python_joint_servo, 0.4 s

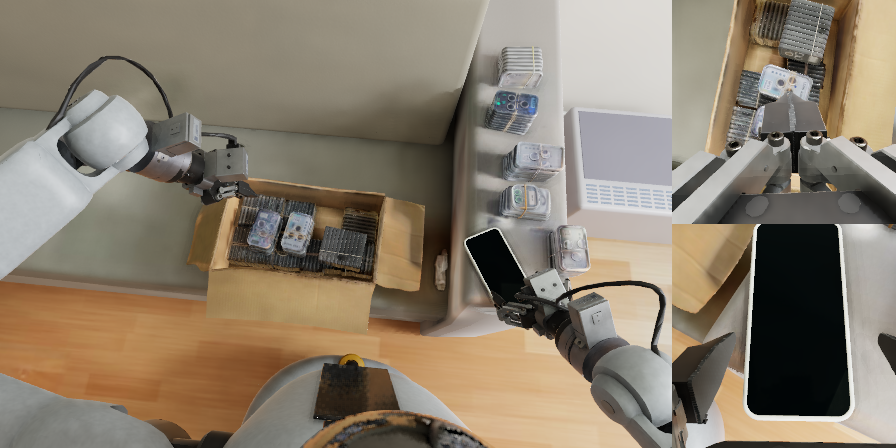R joints -148 24 80 142 59 -32 9, 304 -283 278, 57 20 -79, 46 -88 11, 91. L joints -28 -14 64 -111 -40 32 58, 403 213 350, 9 -49 -86, -98 -18 0, 0. Camera 116 33 1101, 31 3 -95, 10 -100 0
right.servo_j([-2.575, 0.423, 1.401, 2.472, 1.033, -0.562, 0.149])
right.gripper.move(0.091)
left.servo_j([-0.480, -0.238, 1.110, -1.940, -0.693, 0.556, 1.018])
left.gripper.move(0.000)

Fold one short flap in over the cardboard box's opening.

right.servo_j([-2.612, 0.428, 1.439, 2.484, 1.041, -0.566, 0.145])
right.gripper.move(0.092)
left.servo_j([-0.480, -0.237, 1.112, -1.939, -0.692, 0.557, 1.024])
